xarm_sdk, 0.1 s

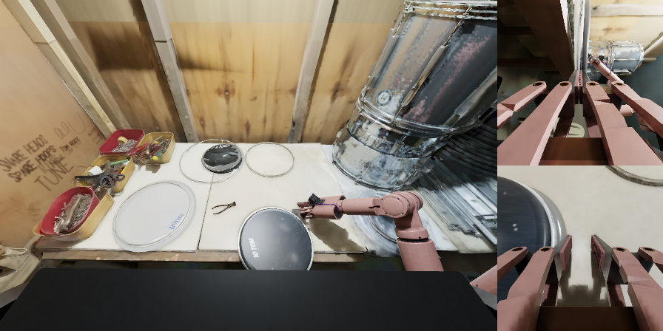R 412 -203 18, 42 46 -78, 75 -66 2, 30. L 168 2 9, 68 -74 0, 1 0 100, 1. Base. Camera 59 1 643, 69 0 -73, 1 -100 0
right.set_servo_cartesian([412.2, -203.4, 18.0, 178.9, -38.6, 49.7])
right.set_gripper_position(315)
left.set_servo_cartesian([167.8, 1.7, 9.0, 90.2, 0.5, 42.6])
left.set_gripper_position(10)
base.move(0.0, 0.0, 0.0)

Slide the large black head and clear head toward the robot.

right.set_servo_cartesian([405.6, -198.8, 17.9, 179.4, -38.6, 49.6])
right.set_gripper_position(323)
left.set_servo_cartesian([167.0, 1.5, 8.9, 90.1, 0.5, 42.5])
